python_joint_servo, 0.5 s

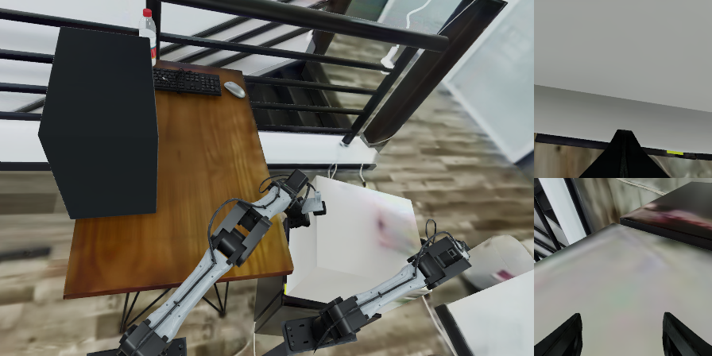R joints -74 161 130 -50 -39 31, 250 -722 -75, 64 6 -77, -76 23 -61, 60. L joints -48 160 136 -34 40 38, 340 -303 -13, -20 -73 -65, -98 18 10, 0. Camera -114 206 846, 57 -35 -75, -20 -94 28
right.servo_j([-1.296, 2.812, 2.262, -0.871, -0.686, 0.538])
right.gripper.move(0.060)
left.servo_j([-0.834, 2.799, 2.369, -0.586, 0.697, 0.668])
left.gripper.move(0.000)

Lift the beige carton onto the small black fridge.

right.servo_j([-1.312, 2.822, 2.275, -0.850, -0.686, 0.535])
left.servo_j([-0.799, 2.811, 2.383, -0.618, 0.748, 0.661])
